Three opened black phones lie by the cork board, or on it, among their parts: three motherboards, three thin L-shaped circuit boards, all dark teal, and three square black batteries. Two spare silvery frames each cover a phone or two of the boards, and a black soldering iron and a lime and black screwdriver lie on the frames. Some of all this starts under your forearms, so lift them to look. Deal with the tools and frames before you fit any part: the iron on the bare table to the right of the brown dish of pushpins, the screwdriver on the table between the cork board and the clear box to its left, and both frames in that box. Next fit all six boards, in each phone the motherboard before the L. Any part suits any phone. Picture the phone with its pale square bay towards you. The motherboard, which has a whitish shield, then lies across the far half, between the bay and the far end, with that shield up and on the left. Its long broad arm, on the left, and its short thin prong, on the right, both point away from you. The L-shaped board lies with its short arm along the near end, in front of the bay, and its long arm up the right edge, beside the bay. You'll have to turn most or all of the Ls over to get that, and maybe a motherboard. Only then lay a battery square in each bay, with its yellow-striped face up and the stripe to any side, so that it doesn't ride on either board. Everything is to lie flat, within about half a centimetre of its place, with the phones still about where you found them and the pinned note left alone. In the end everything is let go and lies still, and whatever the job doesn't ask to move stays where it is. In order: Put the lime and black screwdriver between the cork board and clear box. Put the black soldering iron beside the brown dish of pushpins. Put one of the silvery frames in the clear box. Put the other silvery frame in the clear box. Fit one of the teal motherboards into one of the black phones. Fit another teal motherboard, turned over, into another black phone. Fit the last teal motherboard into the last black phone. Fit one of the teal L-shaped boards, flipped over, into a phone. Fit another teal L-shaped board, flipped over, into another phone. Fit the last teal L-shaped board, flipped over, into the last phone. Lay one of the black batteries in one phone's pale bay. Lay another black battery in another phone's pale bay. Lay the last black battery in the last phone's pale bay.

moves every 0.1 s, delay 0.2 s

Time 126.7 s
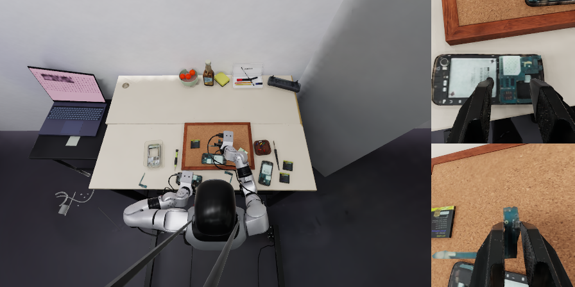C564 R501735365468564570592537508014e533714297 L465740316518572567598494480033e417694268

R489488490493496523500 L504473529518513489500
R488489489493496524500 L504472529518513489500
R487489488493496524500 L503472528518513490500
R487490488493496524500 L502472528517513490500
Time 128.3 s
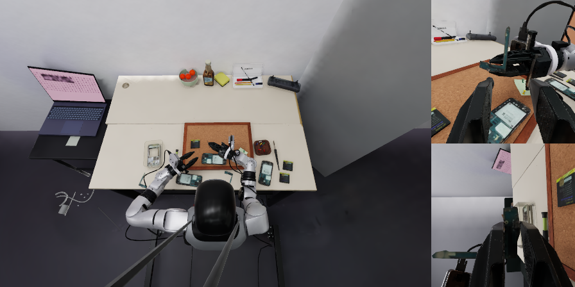C564 R486719355415506553506600497014e532719291 L473710338583490556554484417033e420701271

R489491489494496523500 L501481506515511490500
R489492489494496523500 L502483507514510490500
R492494491496497517500 L505489508510506493500
R494498493497498511500e491500498 L506495509506503496500
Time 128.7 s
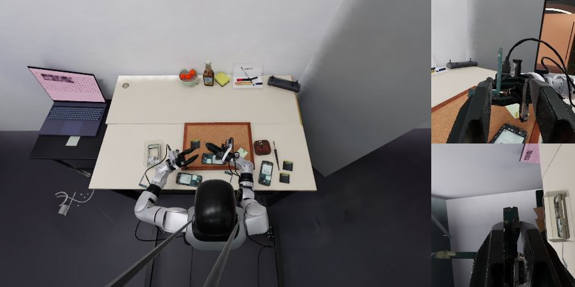C564 R483716353415485550479597492014e530720290 L475704339588471538538494408033e424706277

R495499494498498506500e492500499 L506498507503501498500
R496501495498498504500 L507499506
R498500496499498502500 L505499504502500500500
R497500496 L506499505
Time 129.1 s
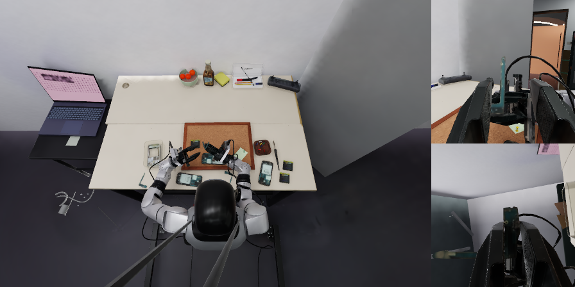C564 R482715352417478551469594489014e528720290 L477703341588466535536497407033e428709281

R496500496 L506499505
R496500496 L508499506
R496501496 L505498505
R497501497 L503498504
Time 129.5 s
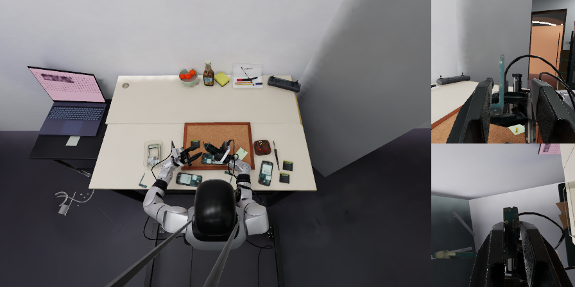C564 R482715352417478550468594489014e528720290 L480704342588466534535497406033e429710282

R499500498 L501497503
L501496502
L501496502
L501496502
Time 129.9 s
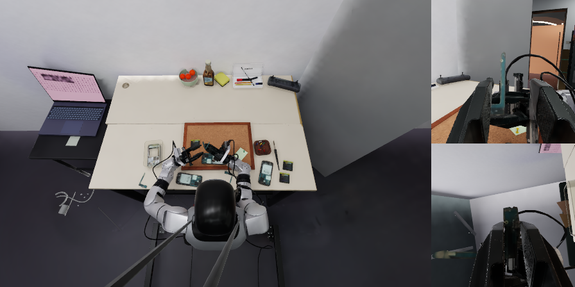C564 R482715352416477550468594489014e528720290 L480705342588466534535497406033e430711282

L500497502
L500498501
hold
hold
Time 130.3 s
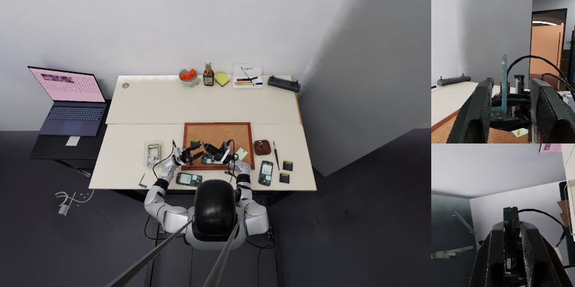C564 R482715352416477550467594489014e528720290 L480704343588466534535498406033e430710283

hold
L502499502501501499494
L505498504501501498494
L508499507501500498494
L509501507
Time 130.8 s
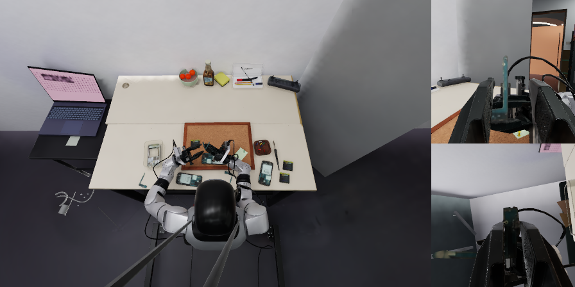C564 R482715352416477550467594489014e528720290 L481703343587464533535498406028e431711284

L509502506500501500500
L506503505
L506503504
L507504503
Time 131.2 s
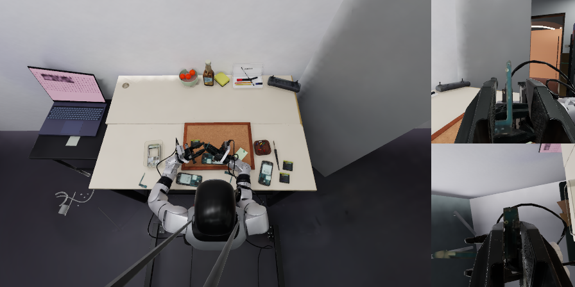C564 R482715352416477550467594489014e528720290 L484702346587462532535499406025e433712286

L508504503
L506503503
L505503502
L504503502
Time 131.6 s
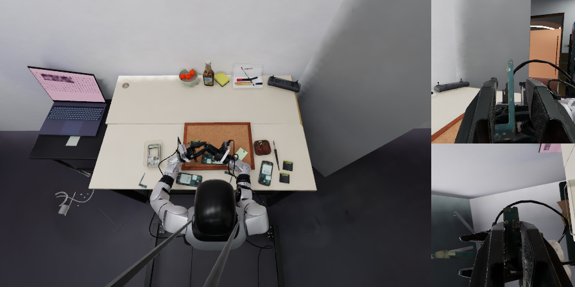C564 R482715352416477550467594489014e528720290 L486703346587463532534499406025e435712287

L503503501
L502502500
L501501500500500500494
L501501500500500500494
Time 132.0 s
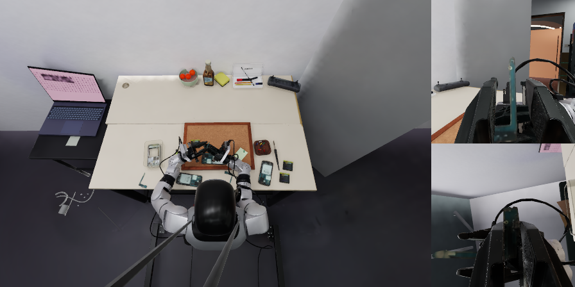C564 R482715352416477550467594489014e528720290 L487703347587463532534499406024e436712288

L501501499500500500488
L501502500500500500489
L501501500500500500491
L500501500500500500494
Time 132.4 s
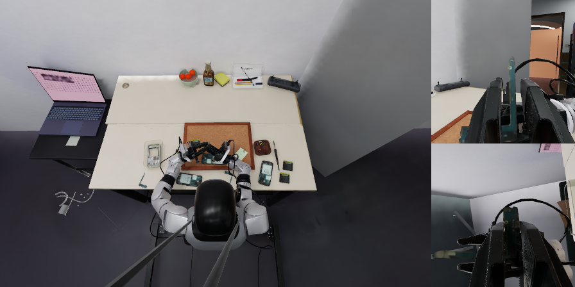C564 R482715352416477550467594489014e528720290 L487704347587463532534499406010e436712288

L500500500500500500495
L500500500500500500495
L500500500500500500495
L500500500500500500495
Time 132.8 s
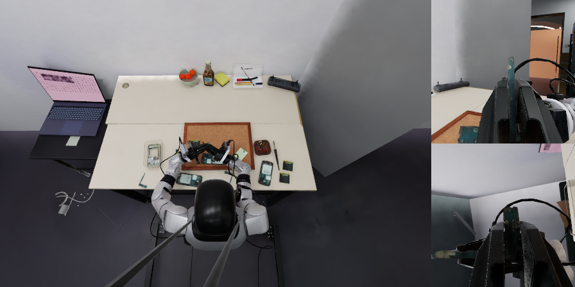C564 R482715352416477550467594489014e528720290 L487704347587462532534499406005e436712288

L500500500500500500504
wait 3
R500500500500500500514 L500500500500500500506
R500500500500500500514
R500501500500500500509
hold
hold
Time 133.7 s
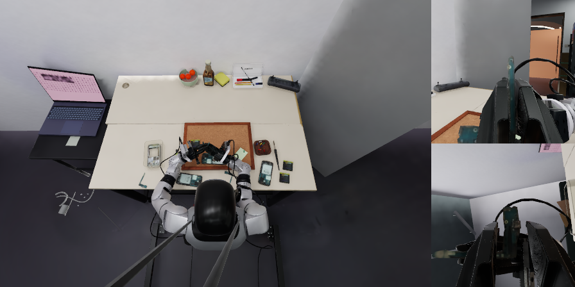C564 R482715351416477550467594489027e528720290 L487704347587462532534499406005e436712288

hold
R503502502 L499500500
R506503503 L498499499
R511505505 L494498498
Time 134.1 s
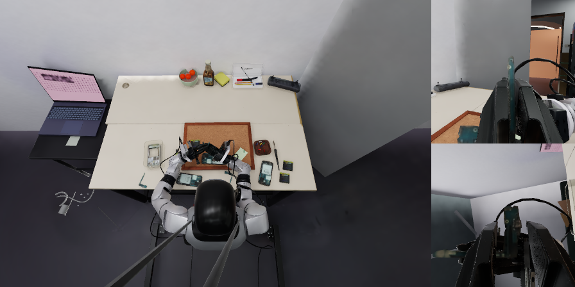C564 R482715351416476550467594489027e529720290 L487704347587462532534499406005e436712288

R515505506 L490496496
R511503503503498499500 L490499494500501502500
R504500499505497499500 L491501493499502503500
R500497494510494497500 L491508489498504509500
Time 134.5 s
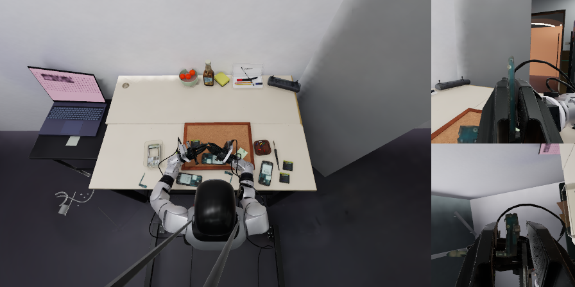C564 R487717353416477550468594489027e532718293 L485704346588465532534500406005e434711287

R500495492513492495500 L489513485498505514500
R501495489516490492500 L488518481497507518500
R501495488518489492500 L489521478497508520500
R501495488519488492500 L488522477496508521500
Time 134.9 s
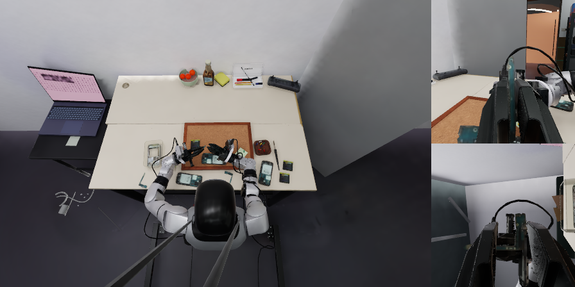C564 R486715350410476536475597502027e537714297 L480709341595482527528504404005e428707284

R501496488519488492500 L487522477497508521500
R502497489519489492500 L487522478497508521500
R503496489519490493500 L487522478497508521500
R503495490519490493500 L485524478496508521500
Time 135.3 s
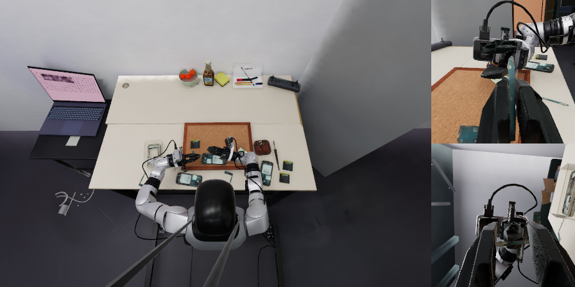C564 R486714345404479516482596520027e540709301 L475716334598508517517508402005e423701281

R503494490520490493500 L484525477496508521500
R503492491521489493500 L482528477496507521500
R503492491521489493500 L481530477496507521500
R503493491521490493500 L481531477496507521500
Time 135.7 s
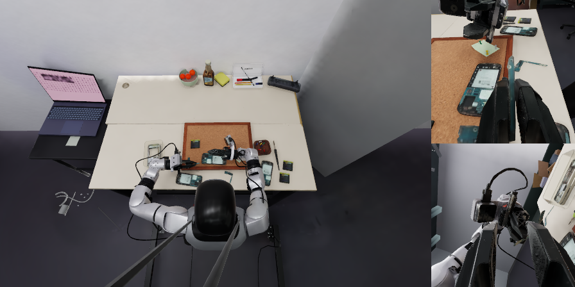C564 R487712340401486499487591538027e541705303 L470725326594534507505507400005e420695279

R504493490521490493500 L480531477496508522500
R504491491521490493500 L479531477496508522500
R503490491521489493500 L479531477496507522500
R503491492521489493500 L479529478497507521500
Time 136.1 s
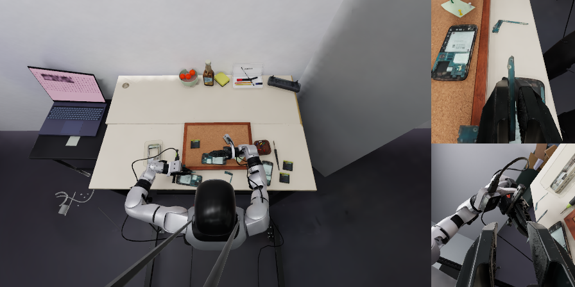C564 R488712337401496485489583554027e542702304 L464734319584554498495505400005e418692277

R503491492521489494500 L479528479497506520500
R504491492522490494500 L484522483497504515500
R504491492522490494500e511485503 L488517487497503512500
R504490492522490494500e511483503 L493509493498501506500
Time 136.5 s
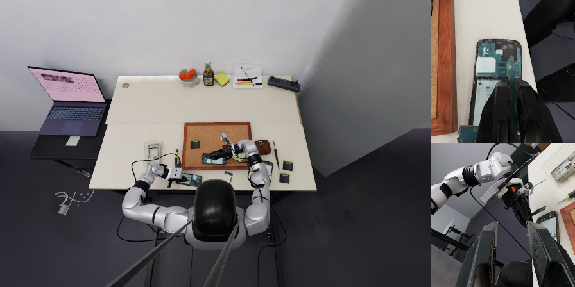C564 R488710332405510471487571569027e544699305 L458743312569572490486500401005e417690276

R503489492520489495500 L495505496499500503500
R501490491520489495500 L496501500
R502489492521489495500 L497501500
R504490493522490495500 L497501499
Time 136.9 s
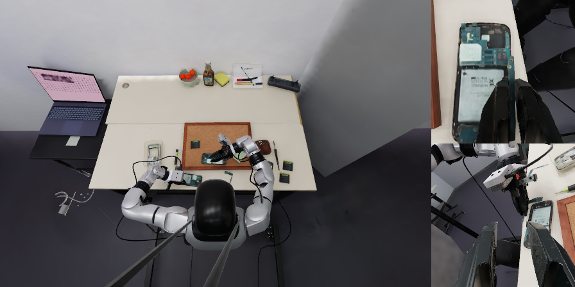C564 R489709328411526462482555581027e547695306 L457745311565575488484498401005e417689276

R504491494521489495500 L497501499
R507496496520488495500e508482501 L498500500
R508501497520487495500e507482501 L498500501
R512508497518486496500
